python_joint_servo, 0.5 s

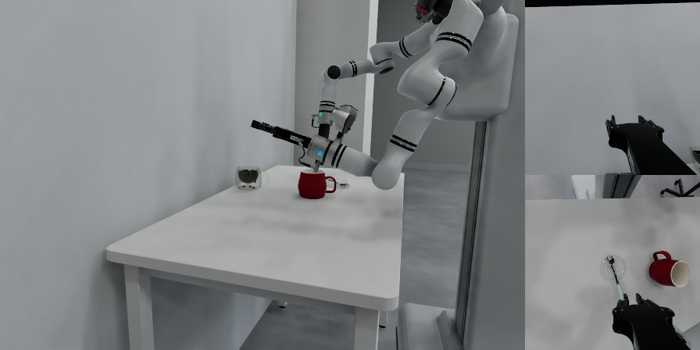R joints 51 85 -130 -58 83 66 -140, 401 -192 95, 7 24 -97, 25 94 25, 23. L joints -25 -120 152 10 -75 86 2, 481 271 249, 95 -7 30, -3 -99 -12, 62. Camera 191 1197 307, 29 -94 -19, -95 -30 0
right.servo_j([0.898, 1.482, -2.277, -1.005, 1.445, 1.157, -2.442])
right.gripper.move(0.023)
left.servo_j([-0.430, -2.090, 2.659, 0.171, -1.317, 1.506, 0.034])
left.gripper.move(0.062)

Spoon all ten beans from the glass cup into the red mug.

right.servo_j([0.907, 1.481, -2.314, -1.026, 1.400, 1.152, -2.577])
right.gripper.move(0.024)
